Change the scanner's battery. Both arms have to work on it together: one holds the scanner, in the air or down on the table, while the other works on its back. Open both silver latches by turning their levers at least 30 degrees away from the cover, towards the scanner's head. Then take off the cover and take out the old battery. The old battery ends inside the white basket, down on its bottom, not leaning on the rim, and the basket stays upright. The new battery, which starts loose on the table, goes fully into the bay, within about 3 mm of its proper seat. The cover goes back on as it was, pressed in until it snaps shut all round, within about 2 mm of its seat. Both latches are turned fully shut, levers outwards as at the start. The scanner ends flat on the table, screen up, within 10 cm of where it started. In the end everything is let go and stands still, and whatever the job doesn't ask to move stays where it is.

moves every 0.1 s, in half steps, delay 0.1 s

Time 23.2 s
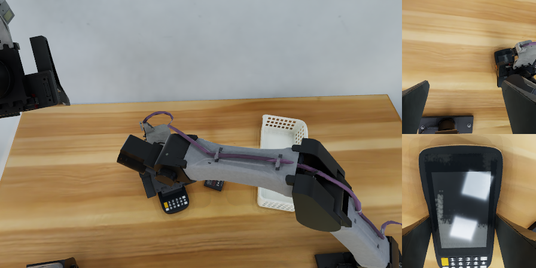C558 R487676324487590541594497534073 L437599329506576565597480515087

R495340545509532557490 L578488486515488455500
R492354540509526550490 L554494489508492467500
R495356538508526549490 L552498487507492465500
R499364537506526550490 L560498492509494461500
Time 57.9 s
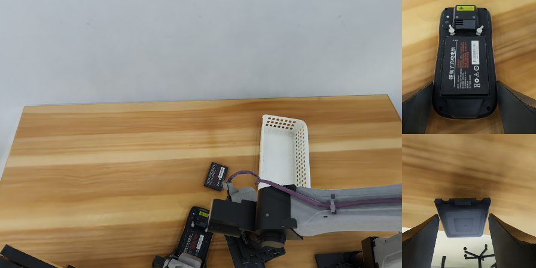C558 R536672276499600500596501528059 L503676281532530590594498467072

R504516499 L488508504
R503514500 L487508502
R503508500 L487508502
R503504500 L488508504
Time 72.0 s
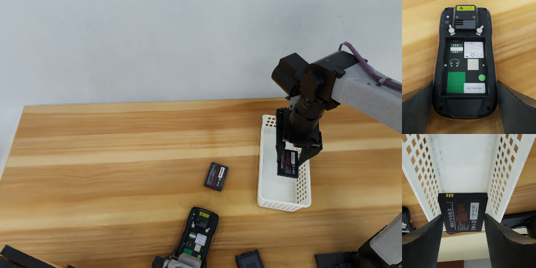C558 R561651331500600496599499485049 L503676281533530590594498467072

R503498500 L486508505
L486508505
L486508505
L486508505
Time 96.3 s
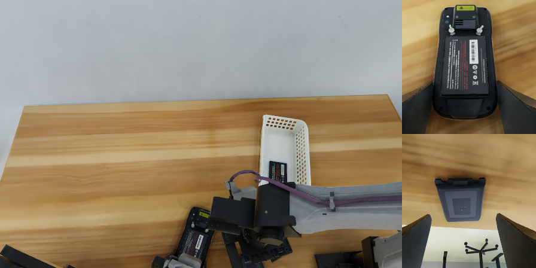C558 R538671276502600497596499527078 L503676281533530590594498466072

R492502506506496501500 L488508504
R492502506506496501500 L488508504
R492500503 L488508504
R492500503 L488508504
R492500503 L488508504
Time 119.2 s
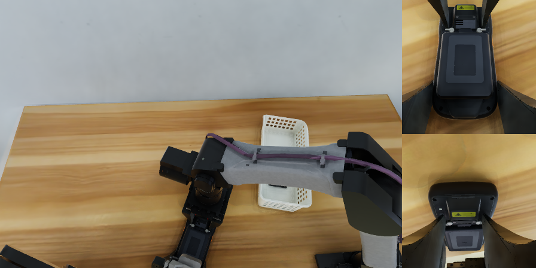C558 R509675298501600497595498468044 L503676281533530590594499466072

R500500493 L489506505
R500500493 L489506505
R500500493 L489508505
R500500493 L489508505
R500500493 L489506505
R500500493 L489506505
R500500493 L489508505
R500500493 L489506505
R500500493 L489506505
R500500493 L489508505
R500500493 L489508505
R500500493 L489506505
R500500493 L489506505
R500500493 L489508505
R501496502 L489506505
R503490510500500500500 L489506505
R503462515500500503522 L489508505
R502432520500500503522 L489508505
R495426523503498508512 L489506505
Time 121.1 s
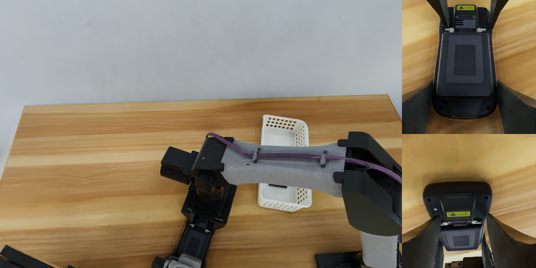C558 R510675298503600496595496468054 L503676281533530590594499466072

R483404534506498515521 L489506505
R489392547510500515520 L489506505
R490398559518500514511 L490506507
R493392569528504522500 L490498507
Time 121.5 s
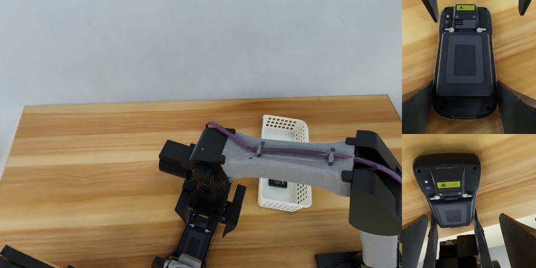C558 R511665294505599487595492470086 L503676281533530590594499466072

R504388575534508527500 L492486506
R510394576536510526500 L493482507
R515382580540514528500 L496464508
R522382583543518526500 L500444510505496497490
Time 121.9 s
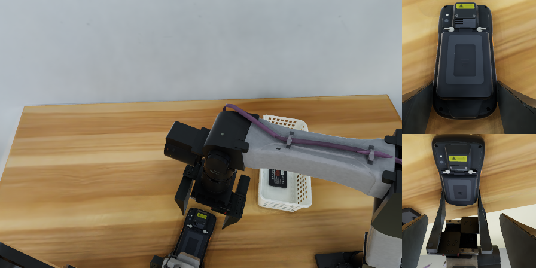C558 R509652296492599491595505469086 L501676280531534589594499467072

R528384588546522526500 L505412521500490490490
R529384592548526530500 L522384531495482479490
R530402591546526526500 L537364538494480467490
R534426586542528522500 L545354546501480463490
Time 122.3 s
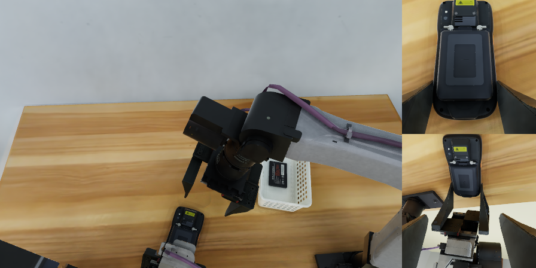C558 R510636300475597503591524467086 L496672280521549584597502475072

R533446582538528515500 L540358550507482465490
R535456581538528515500 L533358557510482469490
R535458581539528517500 L530354560510482469490
R539458580536528516500 L528354561512482469490
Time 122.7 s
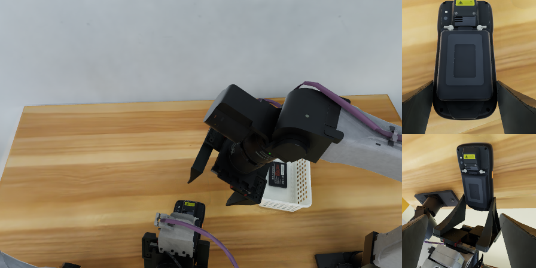C558 R511630304464592513585538464086 L498659283517560578599490487072

R539462580536530516500 L526352565513482466490
R538468581537532518500 L521352568513480466490
R540474577535532515500 L514360568515480470490
R542474580534534517500 L512362572513478466490
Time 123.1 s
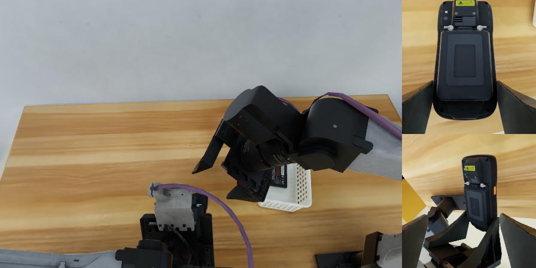C558 R512628307454586523578551464086 L501646287516568572598480497072

R543472585538536522500 L509364579509476461490
R547474587539540524500 L506374584506474457490
R550474585537542525500 L502386586505472455490
R551474586535542525500 L502406586506474454490
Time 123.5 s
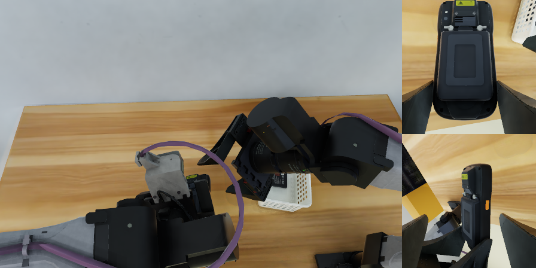C558 R514628311443575534566566465086 L503636294519574565593466512072

R551474586535544525500 L501420585506474454490
R550474585533544526500 L496430584506474454490
R552474583533544526500 L490440583505474455490
R553474585530546525500 L487454578506476457490
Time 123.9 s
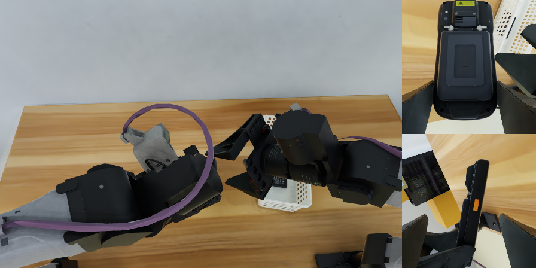C558 R515628315436561546552579467086 L506631302529575560582448525072

R555476584529546526500 L486460576505478459490
R555476584527548528500 L486460574508478460490
R556476583527548528500 L488456572512478457490
R558476582525548529500 L488454572514480458490
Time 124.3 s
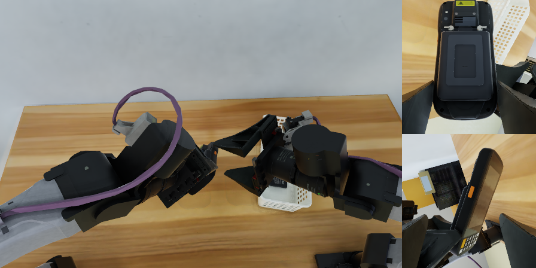C558 R518627320430542559531591472086 L507631313542570557564432536072

R559476580524548530500 L488454572514480458490
R559478580522548528500 L487454575518480456490
R558478579520548528500 L488454572520480456490
R552482583517546524500 L486452574525482455490
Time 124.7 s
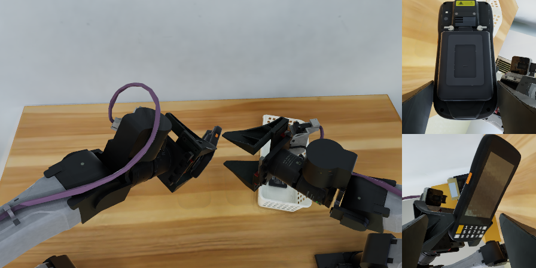C558 R520625325430522568511597480086 L508631322555559560545419538072

R542492588512542521500 L488450577528482456490
R532500590507538510500 L487454578528482460490
R527498586503536505500 L487464571524484468490
R525488580503532505500 L486474564521484475490
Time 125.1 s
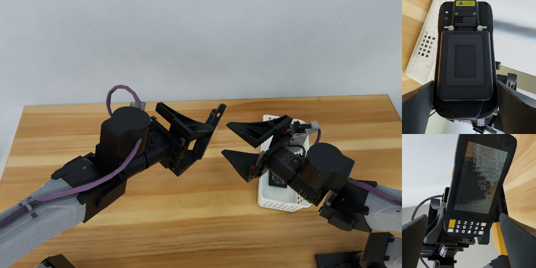C558 R520627331434512574499599484086 L509628332566537566523407529072

R527472569507530507500 L486470549517482483490
R523460567509528509500 L485464548517482486490
R519454568509526509500 L481458550518480484490
R517454569509526509500 L481456555520480483490
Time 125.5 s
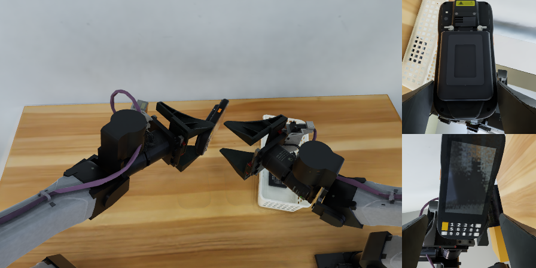C558 R520630335436514575500598482086 L510629335570528566515404525072

R516448567510526510500 L479462554518480484490
R515448566510524510500 L480464551517480486490
R516450567510524510500 L481462550517480486490
R517450566509524509500 L481460550518478487490
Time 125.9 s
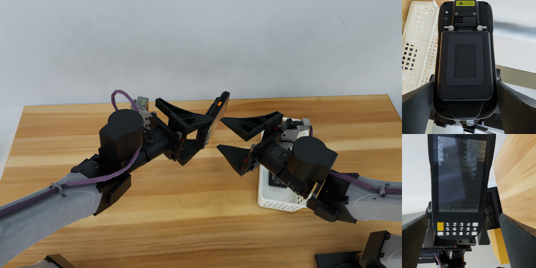C558 R518631337436514576500598482086 L510629339572521567509402520072

R521450561510524507500 L481460546515478490490
R523448557510524507500 L477460541511478492490
R524452554510526507500 L478458538513478494490
R525452553509526509500 L478456538513476494490
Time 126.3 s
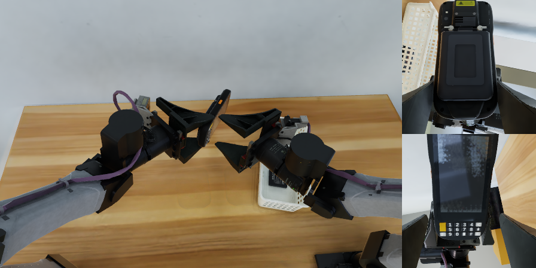C558 R517630339436513576500598482086 L511629340572518567507402519072

R527454555509526509500 L478456538513476494490
R527452555510526507500 L478456538513476494490
R525462546509522506500 L479458537513478494490
R520478532505518504500 L482464533511480495490
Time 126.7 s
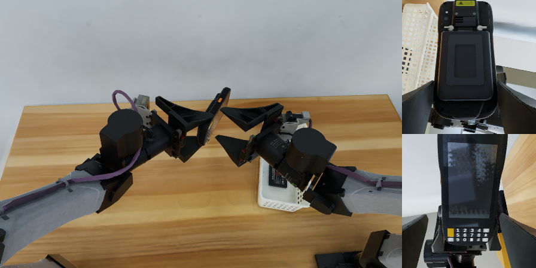C558 R518627342438510578496599485086 L510628341572516568506402518072

R517490520503514500500 L484468526509482496490
R511494512502510499500 L489474520506488498490
R506496508 L492474513506492498490
R502498503 L497474507506496498490
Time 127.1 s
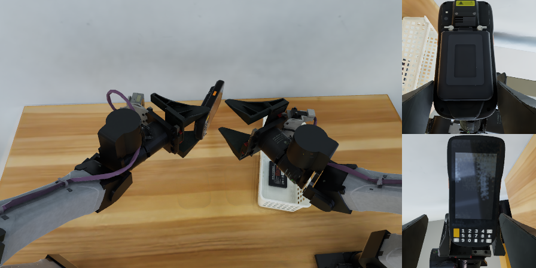C558 R520625345443508582495599486086 L508627343567515572504401516072

L500480503
L500490500
hold
L502504496
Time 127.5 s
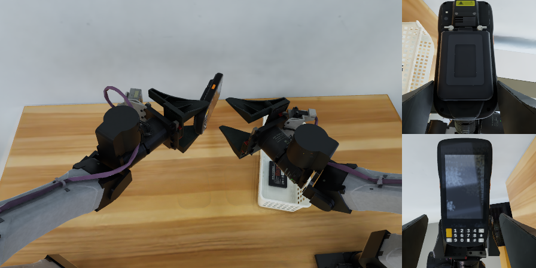C558 R520624346445508583494599487086 L508624345566512574503401514072

L503502498
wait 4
L514502488500506500490
L525500477500510500490
L523502481500508500490
L527502476500510500490
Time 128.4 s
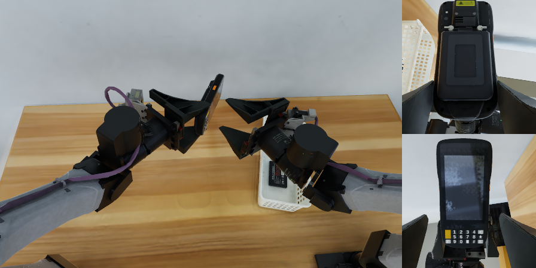C558 R520625346445508583495599487086 L509624344567512574503401514072

L527502476500510500490
L525502477500508500490
L522502479500508500490
L519502482500506500490
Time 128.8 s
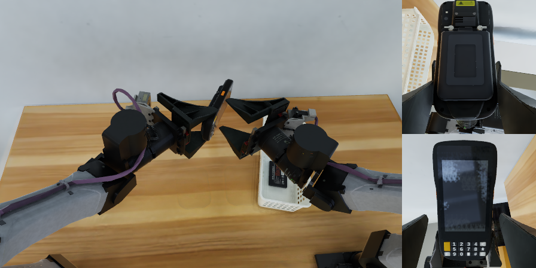C558 R520625346445508583495599487086 L512624341570512571504401514072

L517502483500506500490
L514502485
L514502485500506500490
L516502484500506500490
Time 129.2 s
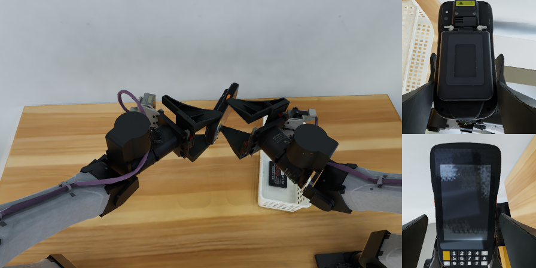C558 R520625346445508583495599487086 L515624339572512569504401514072

L512502486
L510502490
L505502494
L504502495
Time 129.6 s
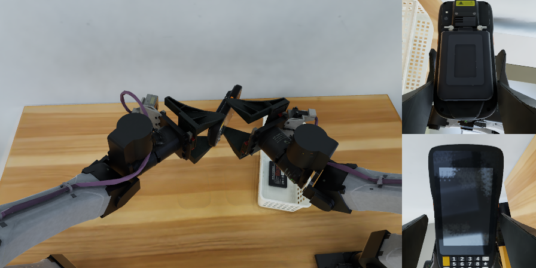C558 R520625346445508583495599487086 L516624337573512567504401514072

L505502494
L505502494
L504502495
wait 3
R500500500500500500460
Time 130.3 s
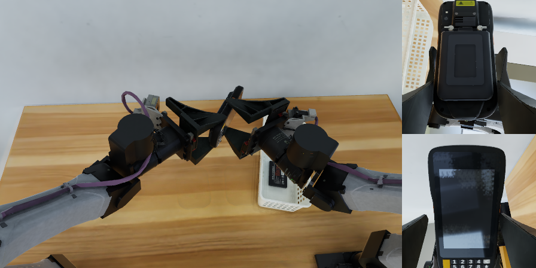C558 R520625346445508583495599487086 L517624337573512567504401514072

R500500500501500502460
R500496500501500502460 L500506500
R500498500500500503460 L500506500
R500496500500500503460 L500506500
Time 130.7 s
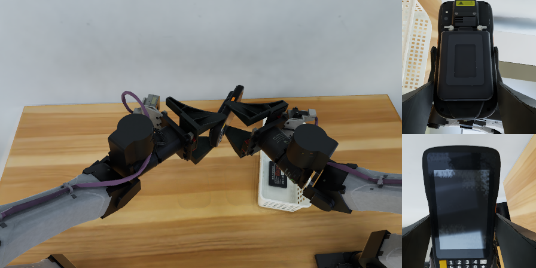C558 R520625346445509583496599486073 L517623337574512567504401513072

L500506500
L500504500
L500506500
L500504500
L500504500
L500504500
L500504500
L500504500
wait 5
L500504500500500500516
L500504500500500500516
L500504500498500501515
